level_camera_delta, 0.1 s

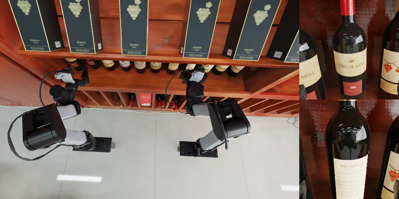R 254 680 427, 17 1 99, 99 0 -17, 92. L -382 660 408, 11 -1 99, 99 1 -11, 90. Camera 837, 1 94 33, 100 -1 0

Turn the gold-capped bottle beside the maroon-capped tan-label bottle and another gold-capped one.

R499500501500500500499 L499502494499502499500
